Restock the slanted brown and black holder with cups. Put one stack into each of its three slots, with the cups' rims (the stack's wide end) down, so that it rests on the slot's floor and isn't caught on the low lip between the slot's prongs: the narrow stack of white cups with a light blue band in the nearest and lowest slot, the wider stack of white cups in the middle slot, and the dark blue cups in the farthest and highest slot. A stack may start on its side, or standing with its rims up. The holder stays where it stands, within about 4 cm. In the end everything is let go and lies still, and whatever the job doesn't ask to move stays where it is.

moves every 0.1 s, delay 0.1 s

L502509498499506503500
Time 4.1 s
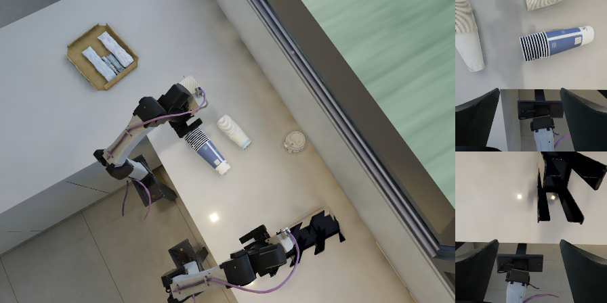C576 R528783236540588524552500415087 L458784350538589523551500414087

L505517495497512506500
L510531493495521509500
L515540490494529511500
L518545489494535510500
L521545489495538507500
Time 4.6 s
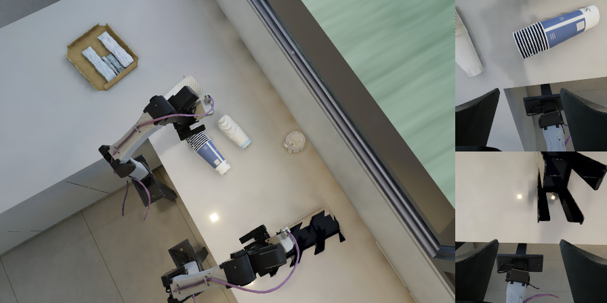C576 R528783236540588524552500415087 L460793349531594512534500406087

L521545488495539505500
L522546487494540504500
L522547487494541502500
L522548486493542501500
L521548485493542499500
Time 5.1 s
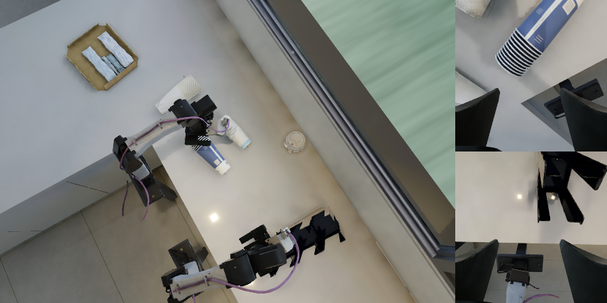C576 R528783236540588524552500415087 L468812345522597491487494401087

L521549484494542497500
L520546484494539496500
L518543484494537495500
L517535487495531494500
L516528489496526494500
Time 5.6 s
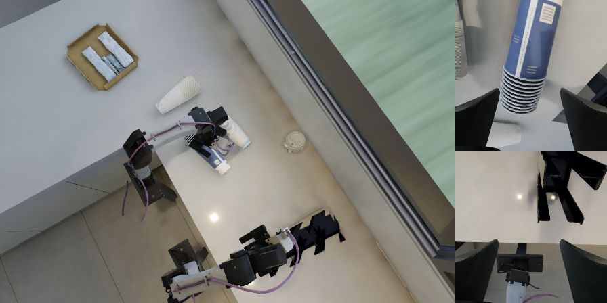C576 R528783236540588524552500415087 L474831341515596476443489419087

L511516492496517495500
L507509493496510496500
L504505494497505497500
L503504494497503498500
L503504495497502498500
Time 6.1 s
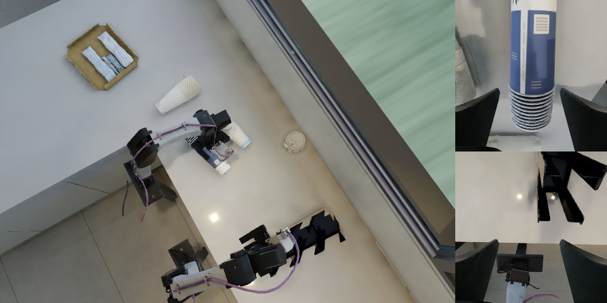C576 R528783236540588524552500415087 L477836340514595473430490430087

L503504495497502498500
L502503495498501499500
L501502496
L501501498
hold
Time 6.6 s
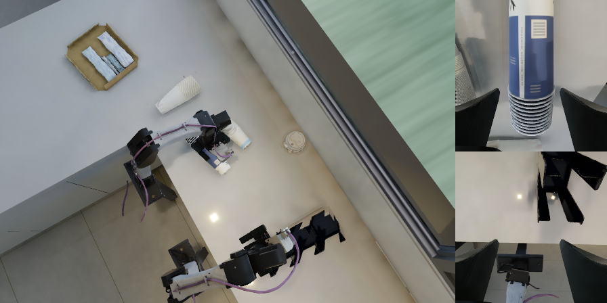C576 R528783236540588524552500415087 L478837338515594470428490431087

hold
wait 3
L500511496499500500500
L499522491498500500500
L499528488
L499528488497499501500
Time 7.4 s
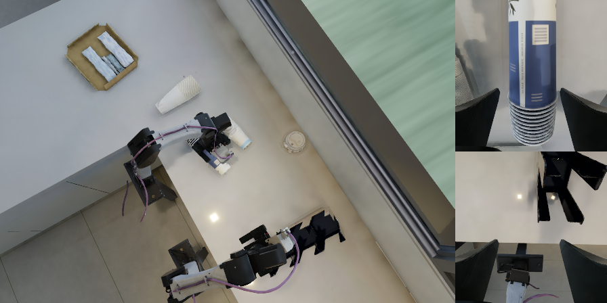C576 R528783236540588524552500415087 L478842337515594470427490432087

L501525490498498501500
L501522491498498501500
L503521492498498500500
L504521493499498499500
L502513495
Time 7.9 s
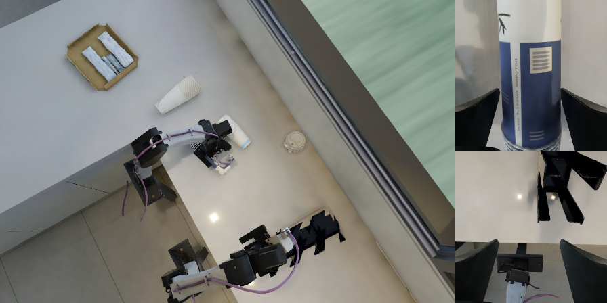C576 R528783236540588524552500415087 L480853334517594469427490432087

L499505496
hold
hold
L500499500499499500460
L500499500499499500460
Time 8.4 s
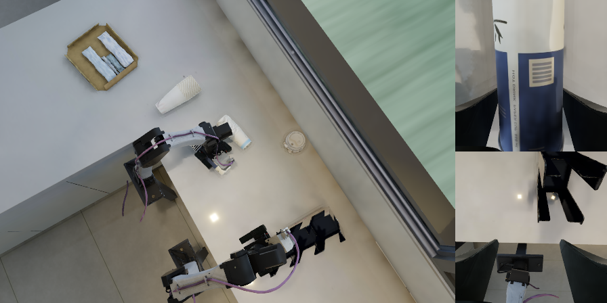C576 R528783236540588524552500415087 L480855333517593468428490432080

L500499500500499500460
L501499500500499500460
L500499500500499500460
L500499501500499500460
L501499501
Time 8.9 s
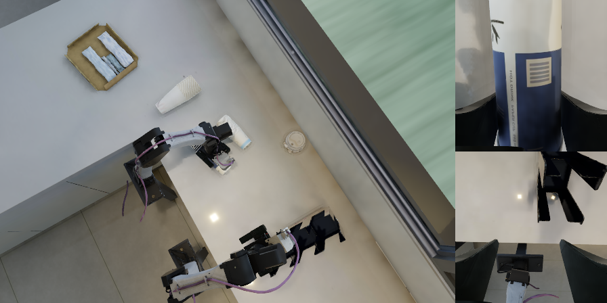C576 R528783236540588524552500415087 L480855333517593468428489431071

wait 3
L502486501500500499490
L504474502501501498490
L507463502499498497490
L512456503498494495490
L515457498492486494490
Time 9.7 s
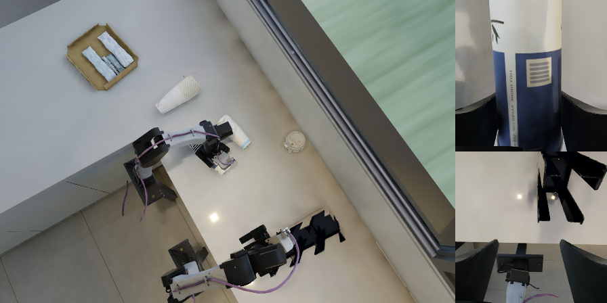C576 R528783236540588524552500415087 L479851332513593465429484431071

L514461495486478495490
L513465493481472497490
L513467491478470499490
L514467488475469500490
L514468485473469502490
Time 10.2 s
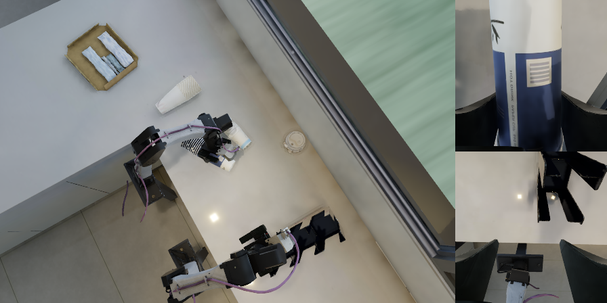C576 R528783236540588524552500415087 L482842328524585453451469419071

L515467484471470503490
L518466483469470504490
L525462483468471503490
L530458483467472502490
R500497511505499500500 L538450483466476498490
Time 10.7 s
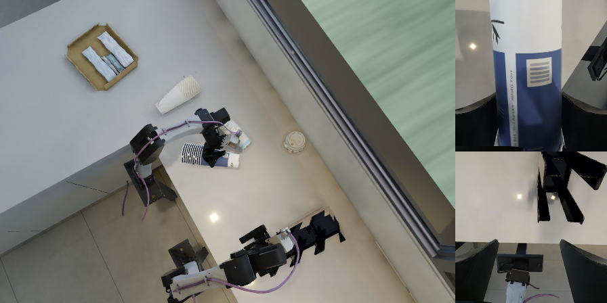C576 R528783236540588524552500415087 L487833322540567438484438423071

R500494521510498499500 L541443481465478496490
R503488540518496498500 L544434479468485492490
R506484554525495497500 L541428475470492490490
R504480564529493499500 L538422471479499485490
R501480568531491502500 L536416472488503479490
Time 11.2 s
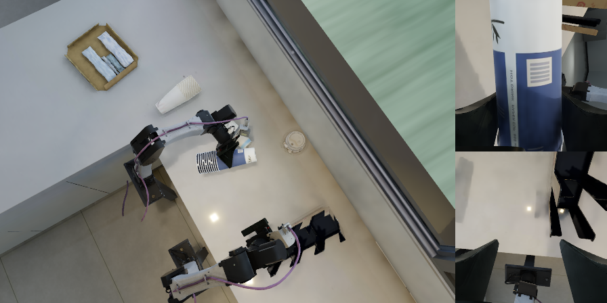C576 R531779247544581540556510418087 L506819317562540432491418444071

R499481570531489506500 L532416474499503475490
R498482570530487508500 L528418477506503472490
R496482570529485509500 L522429482513500471490
R494479570528483509500 L521440487518498471490
R491480563526483509500 L518451493521494472490
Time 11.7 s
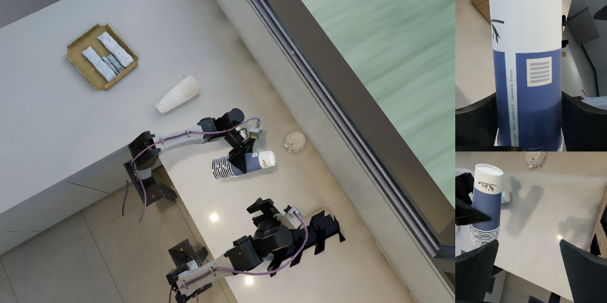C576 R535771273537558572566538436087 L521797308569520430461429441071

R490481557523483509500 L519456497523493472490
R489482546519485508500 L516460501522492474490
R489485538515486506500 L513462503520492476490
R491489524510490505500 L508466505515494481490
R491491513506493503500 L503469505511495486490
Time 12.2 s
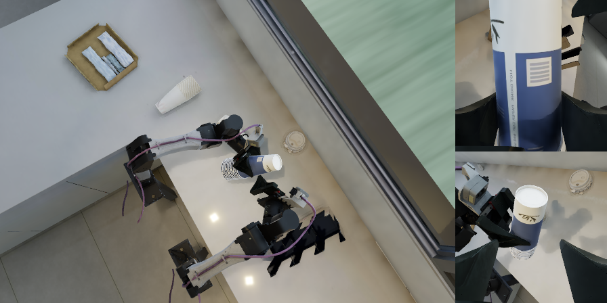C576 R535766292520539590573555459087 L528790306575516436449454428071

R493491507504496501500 L501473504508496489490
R495491506504497500500 L500472503506497490490
R496492506503497499500 L499472502506497491490
R495493505503497500500 L499472501505497491490
R496494504502498500500 L499474501505498492490
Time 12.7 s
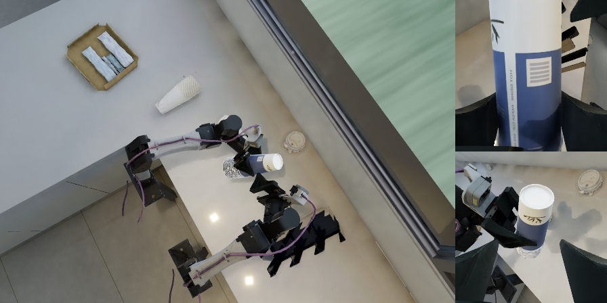C576 R534765294517537591572558463087 L528788307578516439449459424071

R498495503 L500481501503499494490
R500496502 L501491501502499497490
R501497501
R501498500 L501502501
hold
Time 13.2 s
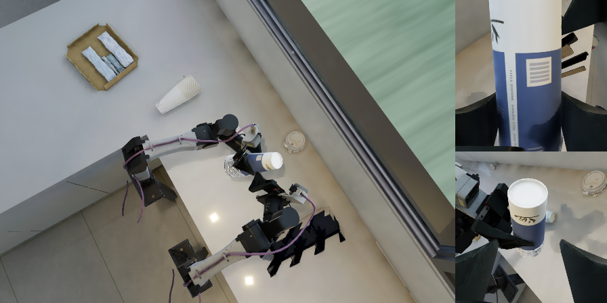C576 R533764295515536592573559465087 L528783307579513441447466422071

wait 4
R501504509499500501500
R502508518
R504512526498500502500
R507513528497501502500
R509512528498502502500
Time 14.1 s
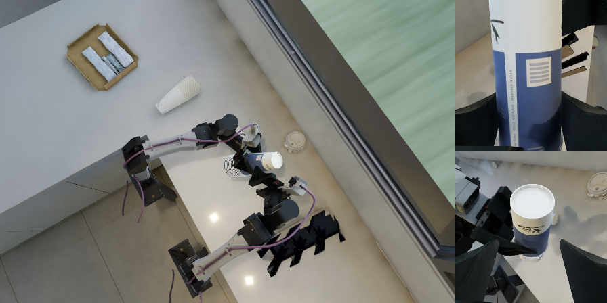C576 R533766302512536593573560467087 L528783307580513441448466422071

R510511528498502501500
R510508525
R510506524499503499500
R508504515500503499500
R505502506500503499500
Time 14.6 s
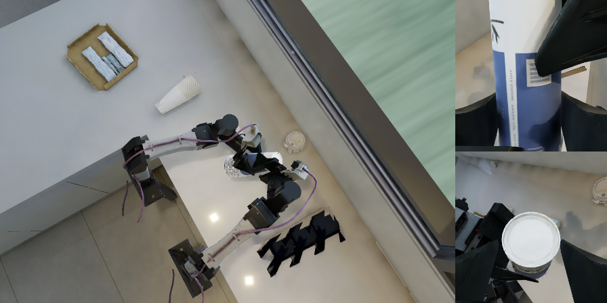C576 R535769313511537592573560467087 L528783307580513441448466422071

R504501500499503500500
R504501499
R503501499499502500460
R503503499499502500460
R502504499499502501460
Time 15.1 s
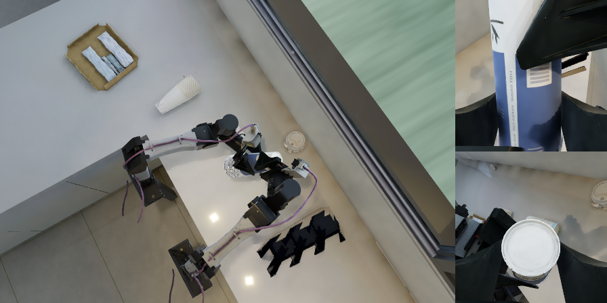C576 R536769314513536592573559467064 L528782307580513441447466422071

R500503499499501501460
R500503499499501501460
R500503499499501501460
R499503499
R499502500
R499502500
R499502499
R499502500
R499502500
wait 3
L501500500500500500517
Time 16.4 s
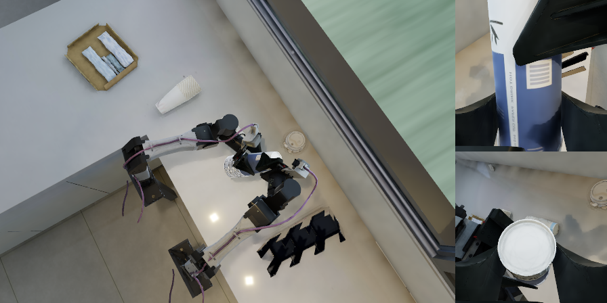C576 R537769314513537592573560466058 L528783307579513441448466422071

L501500500500500500517
L501500500500500499515
R500494500502498498490
R500492499502498498490
R499493500502498498490 L500503500
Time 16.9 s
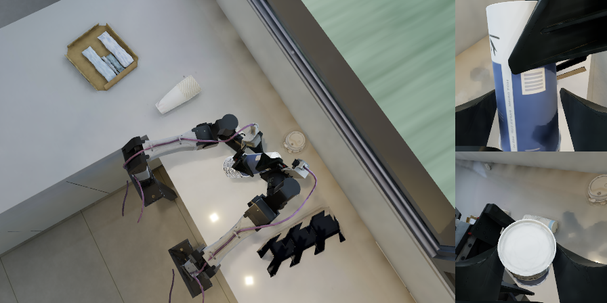C576 R537772314514540591571560463058 L528782307580513441447467422086

R499493500502498498490 L500503500
R500493499502498498490 L489500508
R500493500502498498490 L478497517
R501494500 L461495528
R501494500 L447492538
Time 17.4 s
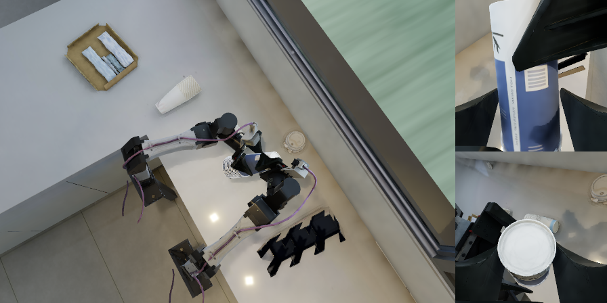C576 R536771315513539591571560464058 L526782309580513441448465422086

R509486491501506495490 L446489536503500497500
R516478482500511492490 L452490531505500496500
R526467465499521488490 L469492521509493493500
R532456449498528485490 L484493517513484491500
R533447438498533483490 L495492516513477490500
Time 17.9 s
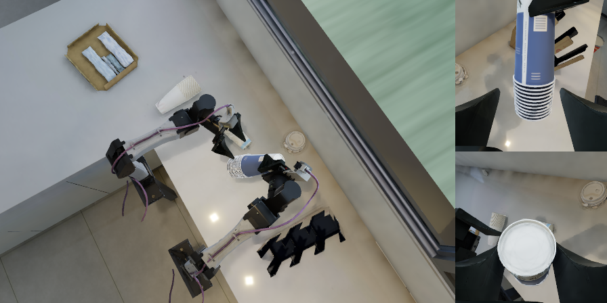C576 R540768311523539589571556458058 L510777323584512447452471417087

R533442433499536481490 L501490521513472490500
R532446431498537482490 L503493522509474491500
R533453429497538484490 L504497520506476493500
R533459427497539485490 L502503517502483497500
R532462425497540486490 L500506512499489500500
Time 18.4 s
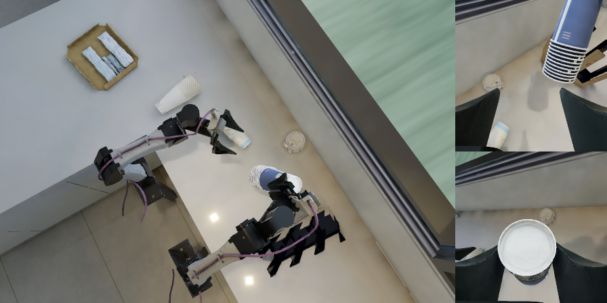C576 R552748288563530572559542431058 L510770328596503472472493404087

R530462422497542486490 L499507508499493501500
R528460420497542486490 L498506505499495502500
R527462417495543485490 L497506503499497501500
R527464415494543485490 L497505502499497501500
R527473420490541486490 L497505501
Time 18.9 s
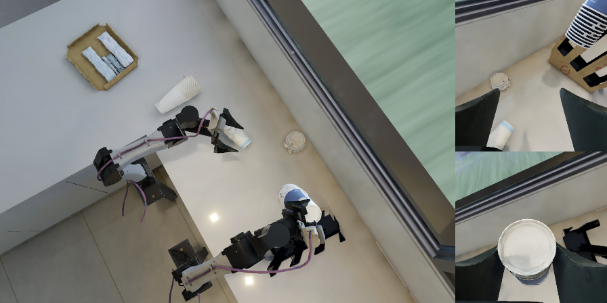C576 R565736264592519535528531409058 L511771330597503478478493403087

R525480425488539487490 L498502501
R521495442488531491490
R518512456489525496490
R513526472491517501490
R508524481494512501490
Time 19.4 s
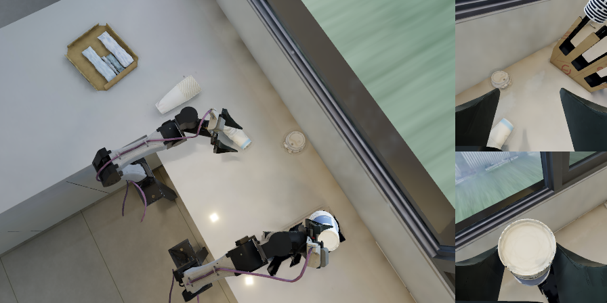C576 R575730246600504500499520402058 L510772330598504480480493402087

R500512484497508500490
R494502483498507500490
R492497483499506500490
R493498484499506500490
R493499485499506500490
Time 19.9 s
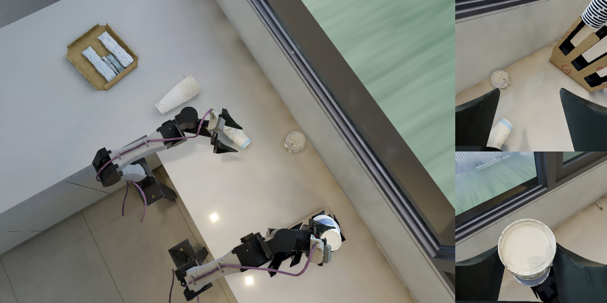C576 R578735245600505496496516401058 L510772330598504480480493402087

R493498485499506500490
R494499487499505500490
R497501491499504500490
R500504497
R502505500
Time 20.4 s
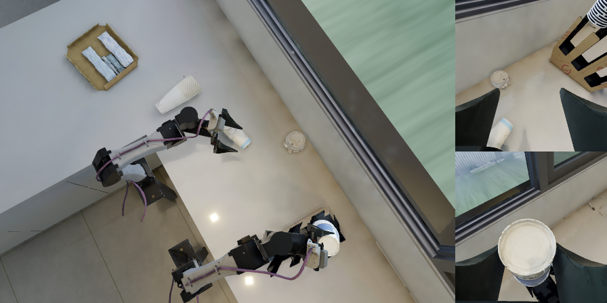C576 R576734241600504491491516402058 L510772330598504480480493402087

R502503502
R502502503
R502501502
R502501502
R502501502
R501500502
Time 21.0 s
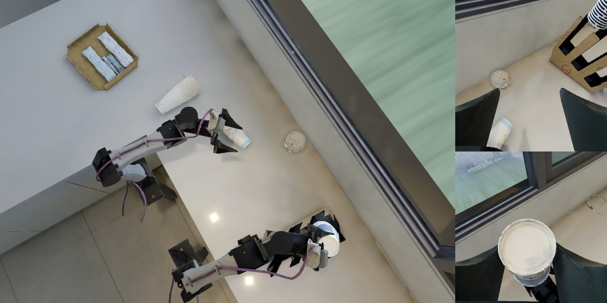C576 R576735241599504490490515402058 L510772330598504480480493402087

R501501502
R501501502
R501501502
R501501502
R501501502
R501501502
R505505501
R508508499500500502490
R508513500
R508515499
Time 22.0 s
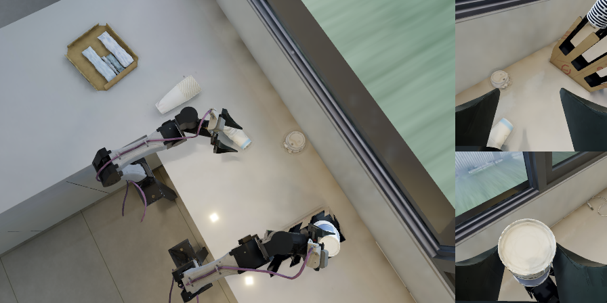C576 R577735241599504490490516402058 L510772330598504480480493402087

R508517501
R507515501
R505514500
R504512500
R502511499
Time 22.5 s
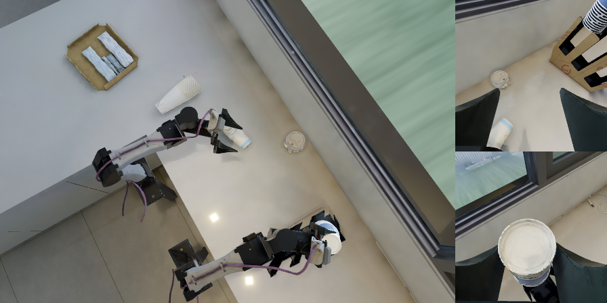C576 R580741242599506490489514402058 L510772330598504480480493402087

R501508498
R500511498502500498490
R498511497502500497490
R497512497502500497490
R496511496502500497490
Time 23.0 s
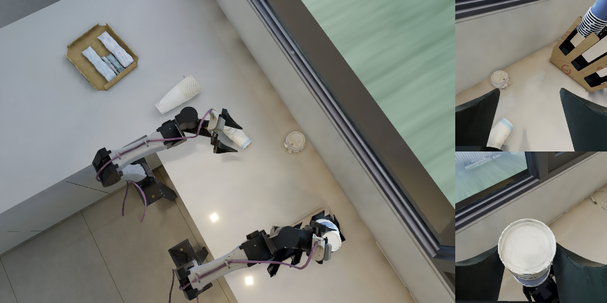C576 R583750244599506490489514402058 L510772330598504480480493402087

R496511496502500497490
R496512497502500497490
R497513497502500496490
R497514497502500496490
R497515497502500497490
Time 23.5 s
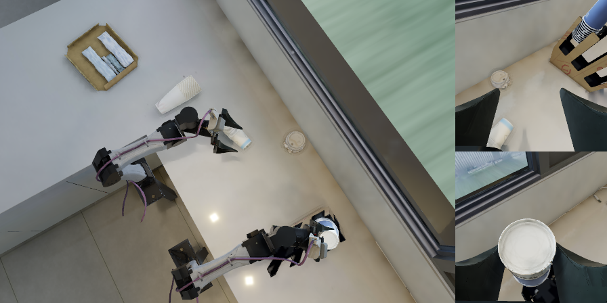C576 R584759244599502490490516402058 L510772330598504480480493402087

R497515498502500497490
R499513498502500497490
R500513499502500497490
R501513500502500497490
R502516500501500497490
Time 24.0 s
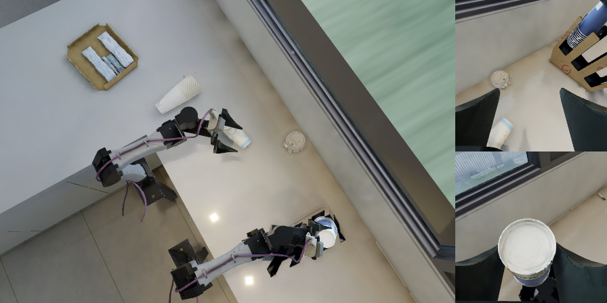C576 R585768245599499490490519402058 L510772330598504480480493402087

R502513500
R503514501
R504514501500500500490
R504514501
R505517502
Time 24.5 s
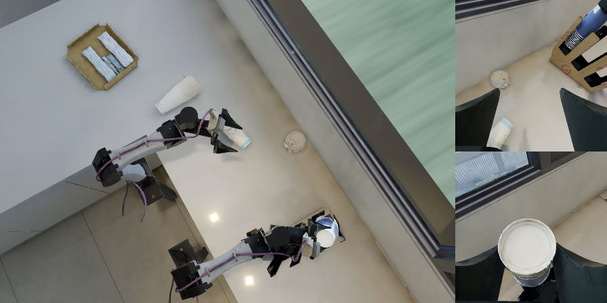C576 R586771245599495490491521403058 L510772330598504480480493402087

R505515502
R505514502500500500490
R504512501
R504513502500500500490
R505513502500500500490
